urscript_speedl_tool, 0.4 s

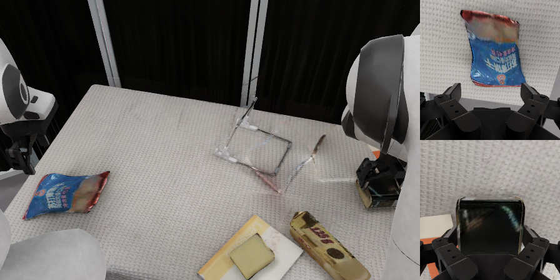R 441 772 574, 0 100 0, -100 0 -5, 85. L -422 684 593, 1 100 0, -5 0 -100, 85. Camera 819, 0 72 69, 100 0 0

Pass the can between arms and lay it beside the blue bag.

speedl(in_tool([-0.001, 0.000, -0.001, 0.00, 0.00, 0.00]), a=5) # right
rq_move(1) # right
speedl(in_tool([0.000, 0.000, 0.000, 0.00, 0.00, 0.00]), a=5) # left
rq_move(1) # left
